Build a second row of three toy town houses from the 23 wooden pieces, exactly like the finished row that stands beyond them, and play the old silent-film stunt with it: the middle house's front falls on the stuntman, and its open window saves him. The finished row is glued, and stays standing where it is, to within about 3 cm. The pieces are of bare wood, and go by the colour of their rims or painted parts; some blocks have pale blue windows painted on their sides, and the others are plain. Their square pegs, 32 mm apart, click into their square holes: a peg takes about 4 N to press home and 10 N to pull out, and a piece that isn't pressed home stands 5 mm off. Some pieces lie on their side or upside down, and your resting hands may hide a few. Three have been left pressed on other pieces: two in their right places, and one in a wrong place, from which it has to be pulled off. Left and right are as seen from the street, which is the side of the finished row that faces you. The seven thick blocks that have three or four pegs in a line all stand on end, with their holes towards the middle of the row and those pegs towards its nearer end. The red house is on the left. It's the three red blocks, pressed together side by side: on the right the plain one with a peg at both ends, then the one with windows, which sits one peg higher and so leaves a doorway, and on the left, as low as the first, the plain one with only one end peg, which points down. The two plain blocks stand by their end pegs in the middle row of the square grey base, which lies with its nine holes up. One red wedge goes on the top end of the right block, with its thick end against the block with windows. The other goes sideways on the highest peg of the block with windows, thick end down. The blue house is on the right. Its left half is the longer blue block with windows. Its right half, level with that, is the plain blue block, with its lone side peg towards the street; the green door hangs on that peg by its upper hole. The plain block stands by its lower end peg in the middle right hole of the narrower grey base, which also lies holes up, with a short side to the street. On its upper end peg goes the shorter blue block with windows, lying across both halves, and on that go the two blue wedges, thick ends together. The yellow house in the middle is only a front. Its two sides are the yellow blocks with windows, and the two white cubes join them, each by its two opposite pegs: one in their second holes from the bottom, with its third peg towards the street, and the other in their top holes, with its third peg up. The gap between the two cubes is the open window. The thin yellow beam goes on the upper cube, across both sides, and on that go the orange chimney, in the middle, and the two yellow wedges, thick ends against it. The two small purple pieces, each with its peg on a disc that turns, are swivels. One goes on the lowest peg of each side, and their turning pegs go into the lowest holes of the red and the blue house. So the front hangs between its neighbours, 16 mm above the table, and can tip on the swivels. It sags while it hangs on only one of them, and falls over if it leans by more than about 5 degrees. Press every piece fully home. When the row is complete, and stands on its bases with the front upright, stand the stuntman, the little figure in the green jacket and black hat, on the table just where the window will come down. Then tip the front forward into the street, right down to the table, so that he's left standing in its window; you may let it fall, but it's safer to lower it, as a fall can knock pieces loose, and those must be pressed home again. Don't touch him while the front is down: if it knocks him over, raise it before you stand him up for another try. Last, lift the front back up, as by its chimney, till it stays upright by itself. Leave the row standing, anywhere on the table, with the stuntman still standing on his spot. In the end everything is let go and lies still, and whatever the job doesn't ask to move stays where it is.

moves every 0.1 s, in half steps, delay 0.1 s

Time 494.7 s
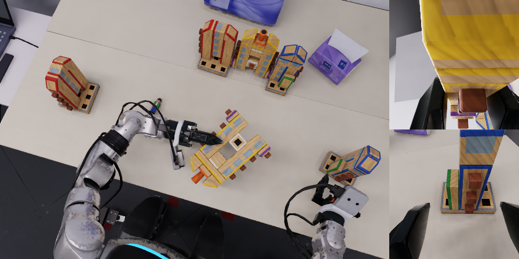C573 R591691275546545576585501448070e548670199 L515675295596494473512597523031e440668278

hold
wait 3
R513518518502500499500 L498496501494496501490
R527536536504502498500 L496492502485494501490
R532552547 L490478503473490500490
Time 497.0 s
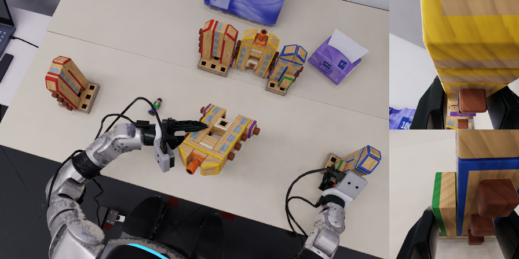C573 R598702284548546575584500446047e548671213 L505661298600503505500587451031e422671268

R504468507505498497490 L489512487488502508490
R502472508505498497490 L493510490491500504490
R502476508506500499490 L496506493
R503478510508500498490 L497504495
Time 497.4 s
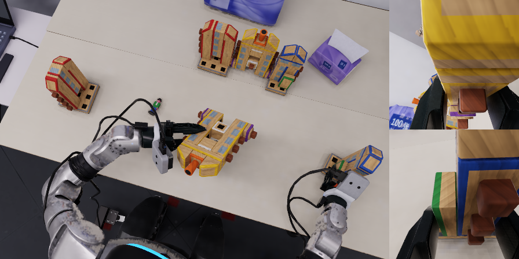C573 R598700284548547574584499446047e548670212 L504662296600506505497584446031e421671267

R504478509508500498490 L497502495
R504480509506500499490 L496502495
R504480507506500499490 L496504495
R504482507505500497490 L498502496
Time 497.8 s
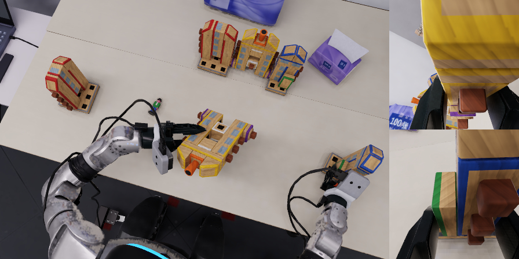C573 R598699284548546575584500446047e548670212 L504663296600506505497584446031e421671267

R501488506
R500492504
R499494503
hold
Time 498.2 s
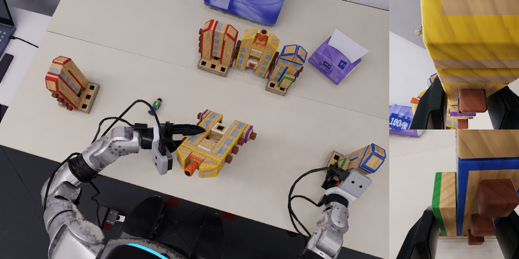C573 R598698285548544576584500446047e548670213 L504663296600506505497584446031e420671267

hold
hold
hold
R489490496500488500490 L488516488487500511490
R478476495500478500490 L478532477474500519490
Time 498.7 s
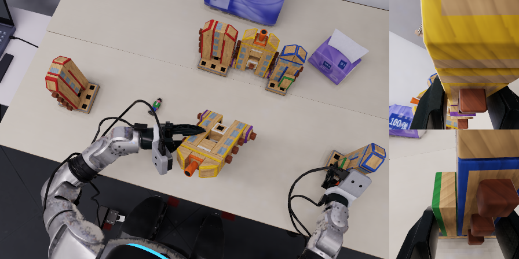C573 R598697285548544576585500447047e549670212 L503663296600507505497584445031e420671266

R459480493501464502490 L472542469465500524490
R441490493500458504490 L473540467462500523490
R433498490499456503490 L472540465461502526490
R429498492501454502490 L472540465461502526490
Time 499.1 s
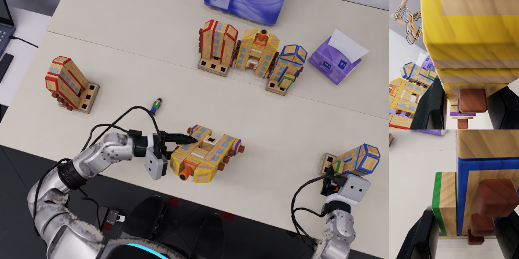C573 R592694283532545584593500465047e550668207 L498670290598522502486570430031e414668263

R429498490503454501490 L471542463461502526490
R429500488503454501490 L471544463461500526490
R431500487503454501490 L471544463462502527490
R433502486501454502490 L471544463462502527490
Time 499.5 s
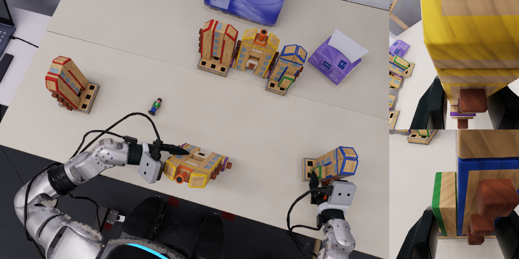C573 R579694281507544590600501492047e551666201 L493678284593537495476549416031e410664261

R434504483500456500490 L469544464462504527490
R433506482500456500490 L468546462460504528490
R432506480500456500490 L470546461461504530490
R434506479498456501490 L474548460461504530490
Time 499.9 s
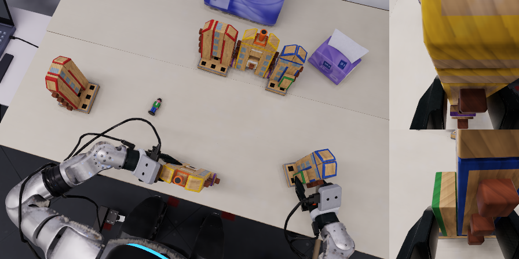C573 R567693279482543588598501520047e551665199 L488684278586549484469525409031e408661261

R434508479498456501490 L494540470466504526490
R434508479498456501490 L514530482471504523490
R436506478500456500490 L513520491481504516490
R438508477498458501490 L499520494486500512490
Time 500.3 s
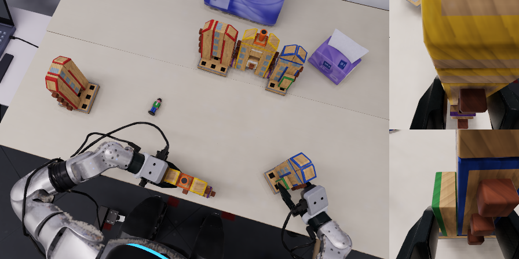C573 R555693276458543580589501546047e551665199 L488689274579556473464506407031e410661264

R438510477498458501490 L493514495492500506490
R436510478496456502490 L496508497
R435510476497456504490 L496506497
R437512475497458504490 L497506499
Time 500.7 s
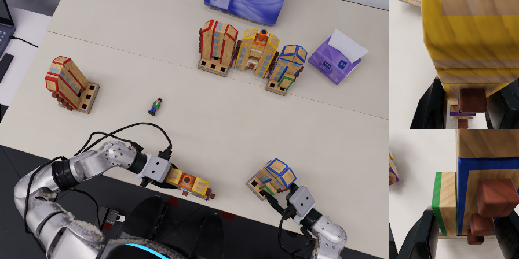C573 R543693273438543565573501569047e551665201 L488690273577557471464502407031e411661265

R438514477497458504490 L499504498
R440514478496458502490
R461512484496472502490
R467516483496476502490
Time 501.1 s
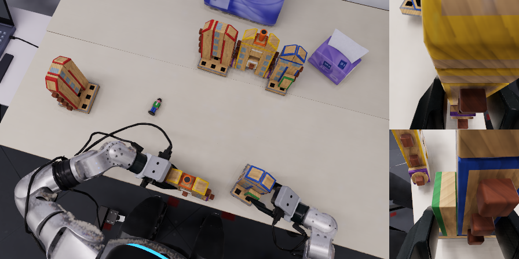C573 R532694270423542547552500585047e551666205 L488691273576557471464500407031e411661265

R468516485496476502490
R474512488497480504490
R485520492495486503490
R490526494495490503490e499500516
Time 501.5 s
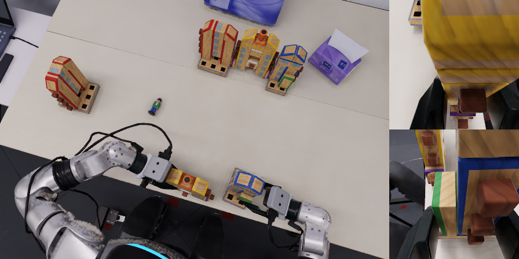C573 R528695268417542536540500592047e551667208 L488691273576557470464500407031e411662265

R493526495496494502490e501496515
R495524494495498504490
R496522497496502506490
R497518499498502505490
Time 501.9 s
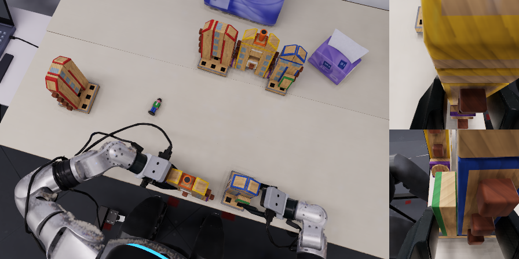C573 R527699267416544531535501594047e551667210 L488691273576557470464500407031e412662265

R497516499
R499516498
R499516498e502496508
R499514498e504494507
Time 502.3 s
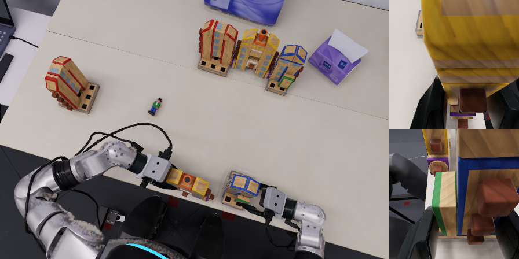C573 R527701267415543531535500594047e550668211 L488691273576557470464500407031e412662265

R496510497496502506490
R496508497496504506490
R497504499498504505490
hold
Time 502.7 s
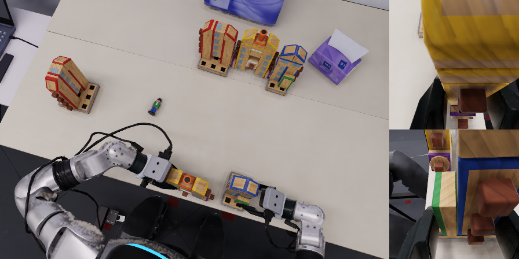C573 R527702267415543531535501594047e551667212 L488691273576557470464500407031e412662265

hold
R497504499497502504490
hold
hold
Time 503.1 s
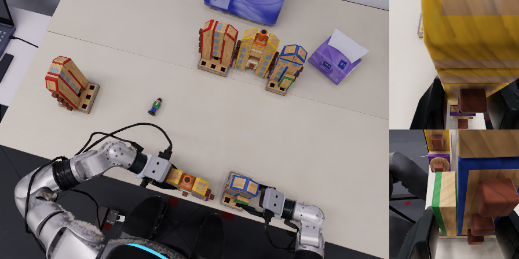C573 R526702267415543531535501594047e551667212 L488691273576557470464500407031e412662265

hold
hold
hold
L511500513
L518500523
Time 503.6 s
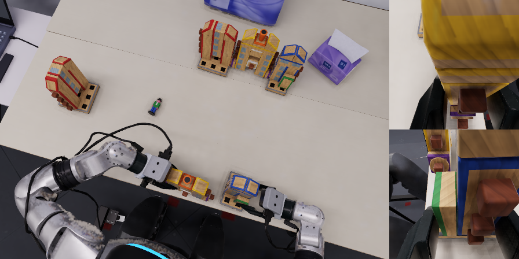C573 R526702267415542531535502594047e551667212 L488691273576557470464500407031e412662266

L520502528498496501490
L514506524497496504490
L508504516
L507502514
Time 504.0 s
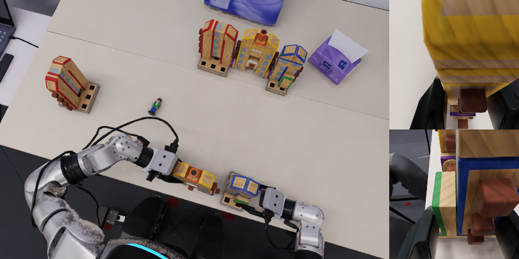C573 R526702267415542532535502594047e551667212 L492691277577557471464500407031e416663269

L506502513
L510500515
L508502516500496500490
L510500515
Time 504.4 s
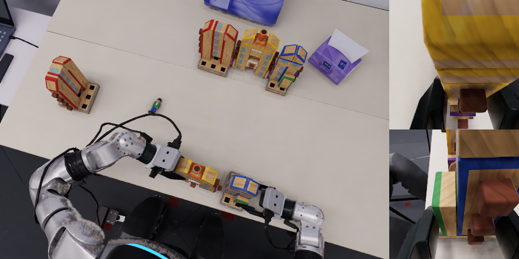C573 R526702267415542532535502594047e550667212 L493691279577557471465500406031e418663270

L506500513
L504500507
L500500504
hold
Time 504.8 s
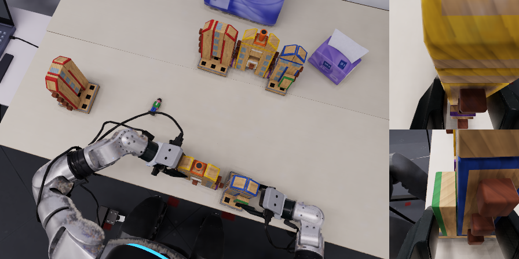C573 R526702267415542532535502594047e550667212 L494691280577557471466499406031e419664271

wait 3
L501498502
L503500501
L506500499
L508500498
L507502496
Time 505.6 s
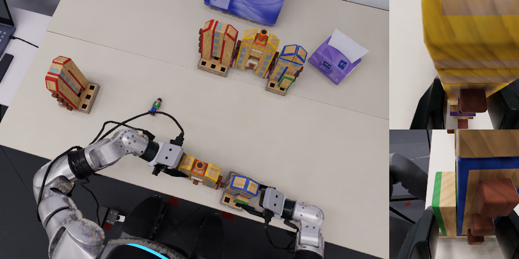C573 R526702267415542532535502594047e550667212 L495691281577557472466500406031e419664271

L505502496
L506500495
Re506488504 L506498495
R500500500e507486505 L507498492
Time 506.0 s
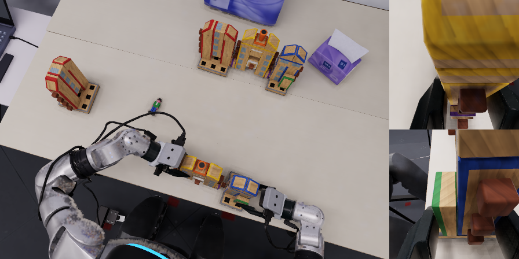C573 R526702267415542531535502594047e551667212 L496691281577557472466500406031e420664272

R497500499 L505500493
L505498493
L504498494
L504498494
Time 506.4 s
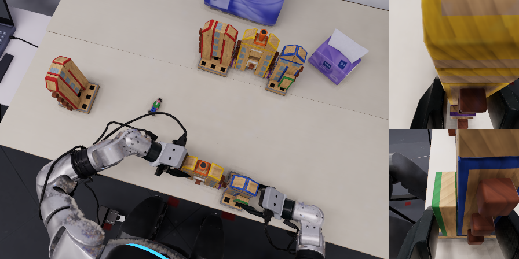C573 R526702267415542531535502594047e551666212 L496691281577558473467499406031e420664272

L504498494
L504498494
L504496494
L504496494
L504496494
R500500500 L499498498
R502500499 L494500501500500500490
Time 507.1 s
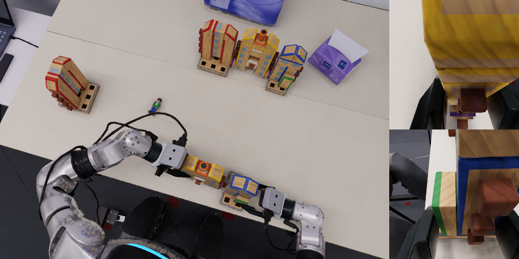C573 R526702267415542531535502593047e551665212 L496691281577558473467500406031e420664272

L493500504
L488500503
L486500503498502501490
L487500502
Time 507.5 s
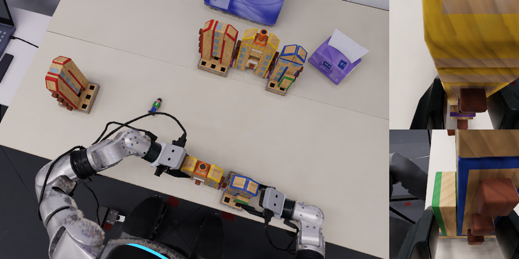C573 R526702267415542532535502593047e551666212 L496691280577558472466501406031e420664272

L493502504
L495504504
L498504505
L500504504
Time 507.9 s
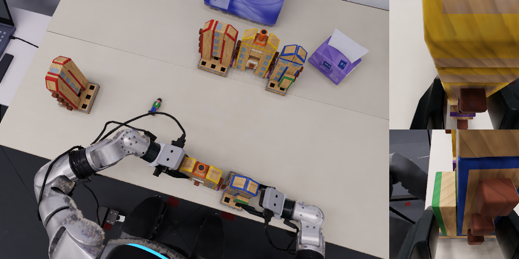C573 R526702267415542532535502593047e551665212 L495690280577557471464501407031e420664272

Re507486505 L501504502
Re507486505 L501504502
L503502501
R499500498 L504502500
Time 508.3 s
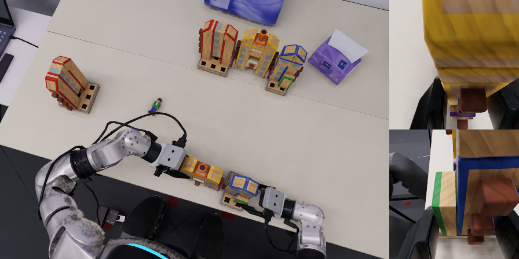C573 R526702267415542531535502594047e552664213 L496690280576558471465500407031e420664272

L504502498
hold
hold
hold
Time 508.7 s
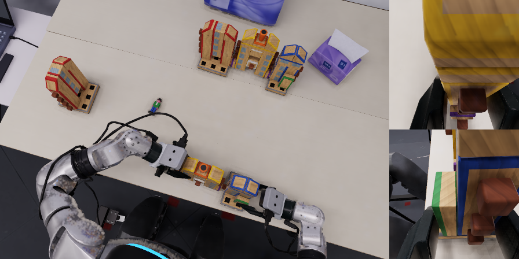C573 R526702267415542532536502593047e552664213 L496691280576558472465500406031e420664272

hold
L495500503
L487500504
L485500505
L484500508
L477502494497496499490
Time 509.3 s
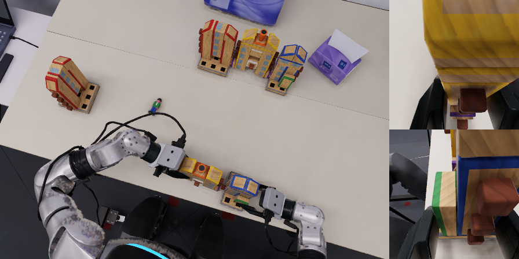C573 R526702267415542532536502593047e552664213 L495690280577557471464501407031e419664271

L471504481
L472502474
L482496482
L484498486
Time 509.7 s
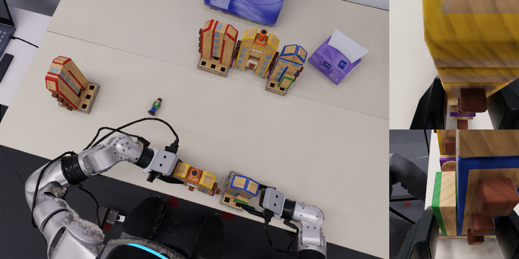C573 R526702267415542532536502593047e552664213 L491691276577557471465500406031e415663268

L483500488
L483502488
L484502490
L486502489
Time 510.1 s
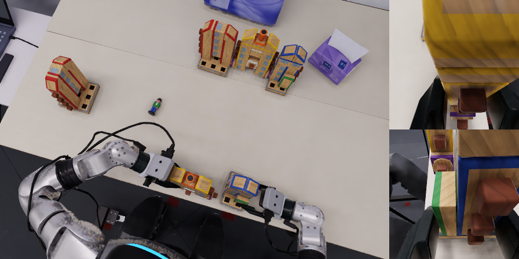C573 R526702267415542532536502593047e552664213 L489690274578556471465500406031e413662266

L485504487
L487504491
L488504495
L493502499
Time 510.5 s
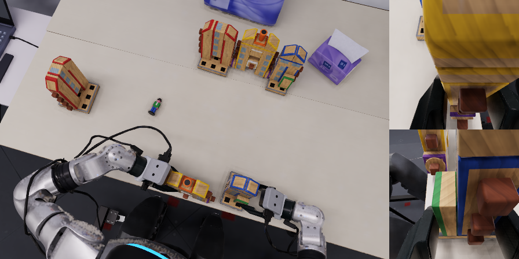C573 R526702267415542532536502593047e552664213 L488690271578556471465501406031e411662264

L494504501
L494504501
L492506502
L494504501
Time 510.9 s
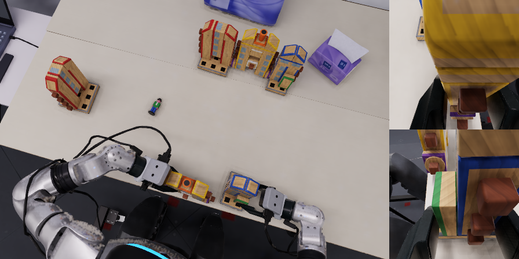C573 R526702267415542532536502593047e552664213 L488690271578556472465501406031e411662264

L496504502
hold
hold
hold
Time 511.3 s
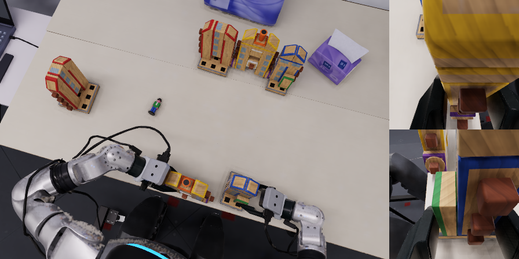C573 R526702267415542532536502593047e552664213 L487691271578556472466500406031e411661264

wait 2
L510502515
L520502528
L523502533498500501490
L518504527
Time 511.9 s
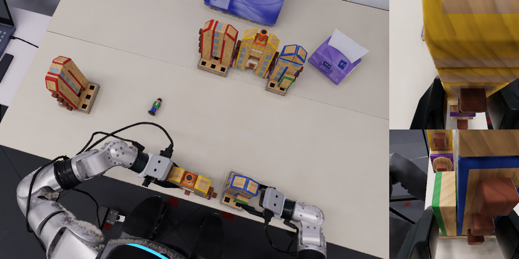C573 R526702267415542532536502593047e552664213 L490690274578556471466500406031e413662266

L510504520
L511502517
L511502517
L513500518
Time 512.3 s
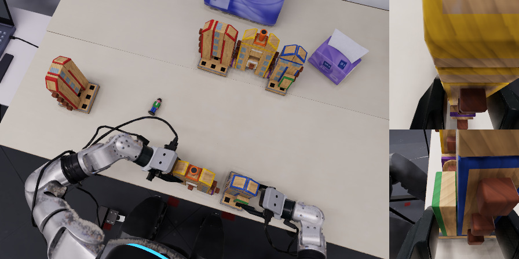C573 R526702267415542532536502593047e552664213 L491691278577556471466497406031e416663269

L511500517
L511500517504502503490
L511500517
L508500512
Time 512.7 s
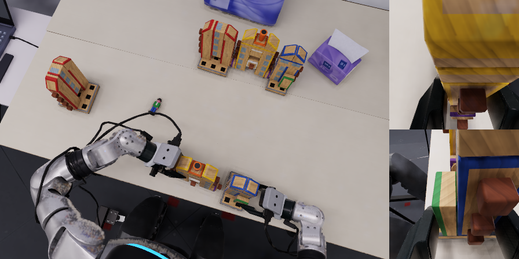C573 R526702267415542532536502593047e552664213 L493691280577557470466497406031e418664271

L504500505
L504496503
L504496503
L504494503
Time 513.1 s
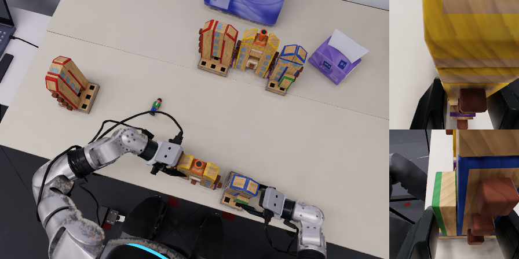C573 R526702267415542532536502593047e552664213 L493692281576558470466497406031e419664271

L505494502
L504496503
L503496501
hold
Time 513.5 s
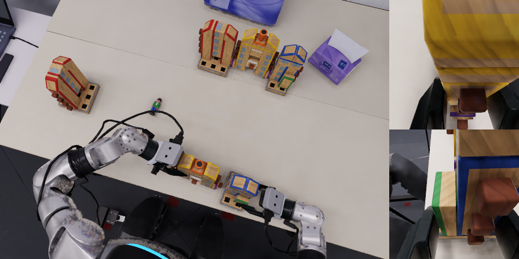C573 R526702267415542532536502593047e552664213 L494691281576558471466498406031e419664272

hold
hold
L503500501
L504500500
L506500499
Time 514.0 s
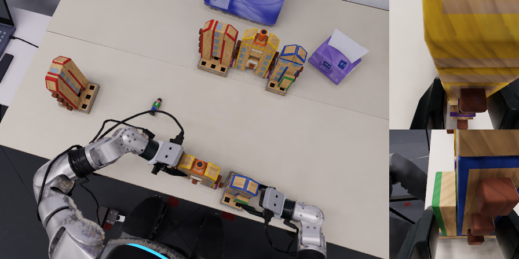C573 R526702267415542532536502593047e552664213 L494691281576558471465498406031e419664272

L505502497
L505504496
L505504496
R498500501 L505502497
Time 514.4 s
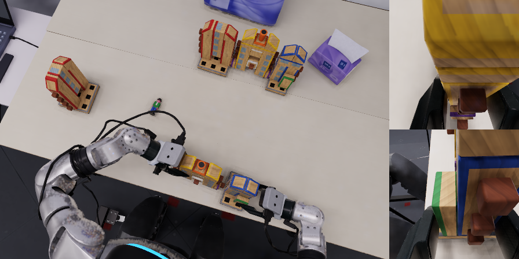C573 R526702267415542532536502593047e552664213 L495691281576557471465498406031e420664272

R498498501501498502490 L505502497
L505502496
R498498501 L505502496
L503500496
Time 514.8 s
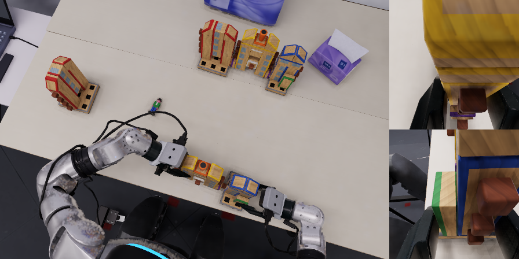C573 R526702267415542532536502593047e552664213 L496691281576558471465498406031e421664272

L503500496
L503500496
L503500496
L503500496
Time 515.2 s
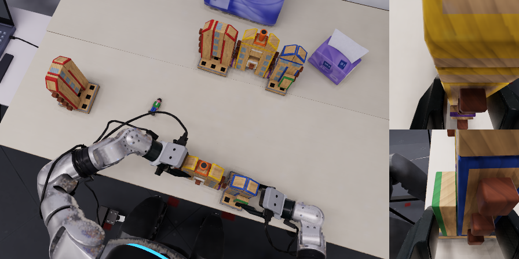C573 R526702267415542532536502593047e552664213 L496691281576558471466498406031e421664273

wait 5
R500500500 L496500500
L490502503
L487500506
L486500507
L488502508
